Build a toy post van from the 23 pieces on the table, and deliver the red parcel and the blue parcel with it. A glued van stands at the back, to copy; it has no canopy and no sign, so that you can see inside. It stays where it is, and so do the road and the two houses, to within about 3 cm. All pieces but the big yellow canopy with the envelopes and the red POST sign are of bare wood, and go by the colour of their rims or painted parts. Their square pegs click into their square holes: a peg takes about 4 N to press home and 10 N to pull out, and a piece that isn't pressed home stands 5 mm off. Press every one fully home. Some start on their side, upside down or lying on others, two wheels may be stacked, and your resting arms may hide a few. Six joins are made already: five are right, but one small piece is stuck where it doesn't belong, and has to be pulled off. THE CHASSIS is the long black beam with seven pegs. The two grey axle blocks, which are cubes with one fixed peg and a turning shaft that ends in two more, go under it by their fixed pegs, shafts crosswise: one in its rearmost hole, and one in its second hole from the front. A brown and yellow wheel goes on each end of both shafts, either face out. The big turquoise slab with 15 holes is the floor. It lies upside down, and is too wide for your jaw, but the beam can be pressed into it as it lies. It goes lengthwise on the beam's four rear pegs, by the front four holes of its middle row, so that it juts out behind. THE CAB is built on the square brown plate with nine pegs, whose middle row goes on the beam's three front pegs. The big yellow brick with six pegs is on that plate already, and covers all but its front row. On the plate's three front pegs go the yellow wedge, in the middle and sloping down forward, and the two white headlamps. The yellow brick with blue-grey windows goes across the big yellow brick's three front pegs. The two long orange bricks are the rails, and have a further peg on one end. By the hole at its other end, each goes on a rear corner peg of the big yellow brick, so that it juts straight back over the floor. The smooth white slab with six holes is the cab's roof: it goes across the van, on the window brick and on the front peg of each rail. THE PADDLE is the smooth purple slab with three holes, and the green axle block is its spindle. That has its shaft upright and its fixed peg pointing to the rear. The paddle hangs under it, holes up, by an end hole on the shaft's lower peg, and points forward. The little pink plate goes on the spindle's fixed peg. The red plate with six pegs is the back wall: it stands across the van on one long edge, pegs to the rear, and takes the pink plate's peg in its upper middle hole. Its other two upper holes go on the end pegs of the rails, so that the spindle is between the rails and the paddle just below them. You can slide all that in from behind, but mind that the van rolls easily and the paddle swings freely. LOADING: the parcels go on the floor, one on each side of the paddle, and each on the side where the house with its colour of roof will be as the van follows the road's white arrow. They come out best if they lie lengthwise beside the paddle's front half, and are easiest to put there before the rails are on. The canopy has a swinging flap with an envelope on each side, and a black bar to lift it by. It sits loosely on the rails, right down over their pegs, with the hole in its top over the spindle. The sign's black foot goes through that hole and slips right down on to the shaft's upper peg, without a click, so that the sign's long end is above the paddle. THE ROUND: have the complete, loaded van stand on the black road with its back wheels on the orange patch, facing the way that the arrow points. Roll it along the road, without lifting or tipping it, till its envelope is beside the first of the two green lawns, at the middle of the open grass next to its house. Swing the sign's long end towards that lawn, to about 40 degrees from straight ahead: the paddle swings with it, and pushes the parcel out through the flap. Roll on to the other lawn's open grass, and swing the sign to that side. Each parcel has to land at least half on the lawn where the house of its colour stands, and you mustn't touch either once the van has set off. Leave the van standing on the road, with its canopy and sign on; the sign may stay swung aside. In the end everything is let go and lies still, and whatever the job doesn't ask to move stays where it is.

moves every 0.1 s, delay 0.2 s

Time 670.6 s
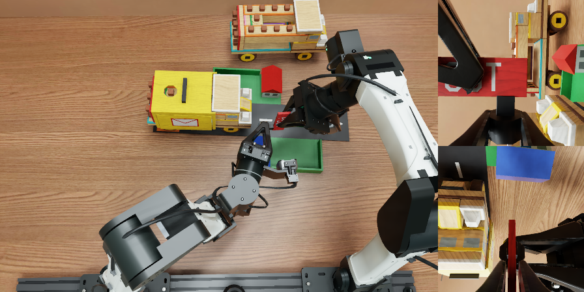C570 R530681328439579497504499400004 L523686329534502594500600498023

hold
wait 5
L500500500500500500524
L500500500500500500524
L500500500500500500515
hold
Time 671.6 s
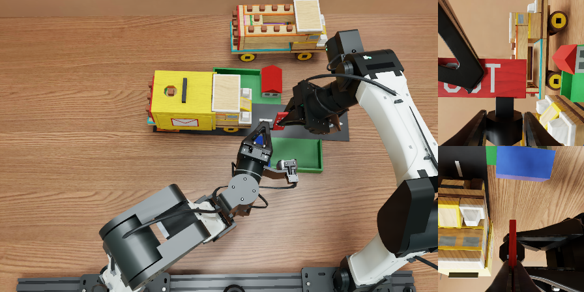C570 R530681328438578497504499400004 L523686329534502594500600498045

R501501500
R501502500
R501501500 L499500497
R502501500 L498500495
R502501501 L496500491
R501501500 L494498488
L490496477
